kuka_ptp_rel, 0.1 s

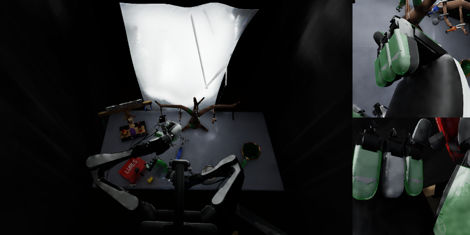R joints -47 -99 52 -5 59 -123, 270 172 116, 5 74 -67, -19 -65 -73, 38, tips 39 104 68, 42 40 75, 23 75 5, 37 73 -8, 46 76 -27. L joints -7 -61 35 38 51 95, 448 105 270, 49 54 -68, 46 -83 -33, 68, tips 17 -119 84, 20 -26 87, 17 -74 18, 35 -74 8, 51 -73 -3. Camera -157 2 1291, 56 2 -83, 4 -100 0

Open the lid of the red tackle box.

R: PTP_REL {A1 0.24, A2 -1.23, A3 0.08, A4 3.64, A5 1.65, A6 0.07}
R: GRIP(34.7)
L: GRIP(74.3)
